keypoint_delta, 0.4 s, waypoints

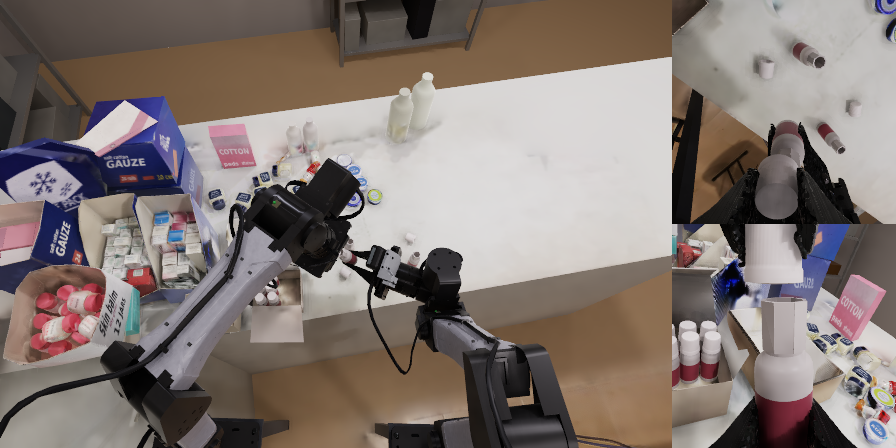R 27 722 278, -90 12 41, 37 -27 89, 21. L -11 651 268, 21 95 21, 52 -29 80, 21. Camera 878, 0 90 44, 100 0 0

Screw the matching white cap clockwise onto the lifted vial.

R500500500503498508497502492 L503497496496502495507497511
